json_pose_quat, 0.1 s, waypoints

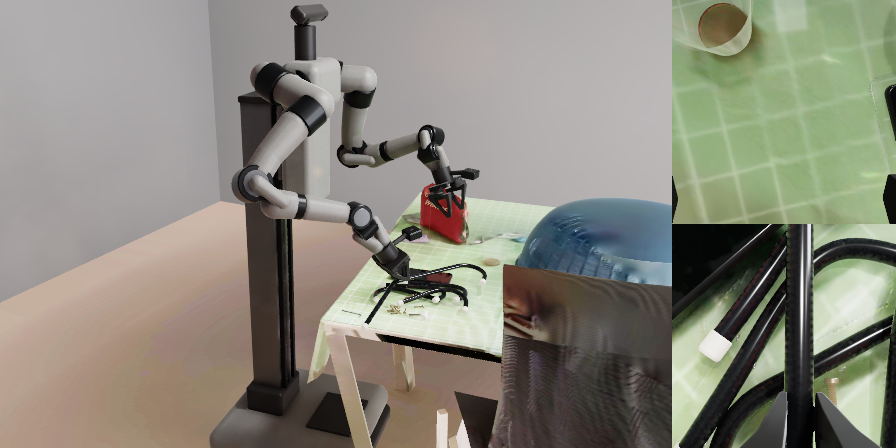R 355 -103 57, 39 45 -80, 74 -67 -2, 12. L 434 179 168, 40 -10 -91, -24 -97 0, 89. Base. Camera 743 -1721 813, -32 88 -34, 94 34 0
{"right": {"position": [0.355, -0.103, 0.057], "rotation": [0.136, -0.870, -0.380, -0.283], "gripper": 0.012}, "left": {"position": [0.434, 0.179, 0.168], "rotation": [0.026, 0.970, -0.118, 0.211], "gripper": 0.089}, "base": [0.000, 0.000, 0.000]}

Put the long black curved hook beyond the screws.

{"right": {"position": [0.356, -0.103, 0.086], "rotation": [0.135, -0.870, -0.379, -0.284], "gripper": 0.000}, "left": {"rotation": [0.026, 0.968, -0.119, 0.219]}}
